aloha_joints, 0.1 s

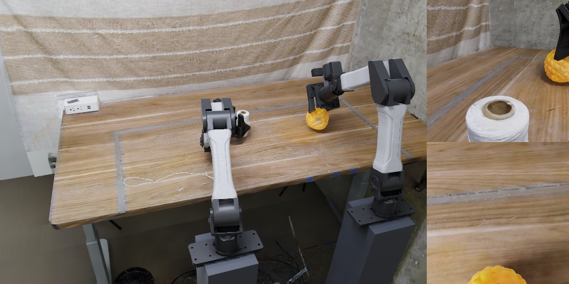R joints -5 108 74 -7 1 1, 492 -292 81, 75 -8 -66, -10 -99 1, 64. L joints -11 143 80 63 53 0, 536 6 36, 44 -90 0, -90 -44 -1, 47. Camera -654 472 832, 79 -23 -57, -28 -96 0
[-0.196, 2.503, 1.404, 1.106, 0.927, 0.002, 0.64, -0.083, 1.890, 1.289, -0.116, 0.019, 0.013, 0.86]

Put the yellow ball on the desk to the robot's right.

[-0.196, 2.503, 1.404, 1.106, 0.927, 0.002, 0.54, -0.094, 1.886, 1.264, -0.067, 0.008, -0.005, 0.70]
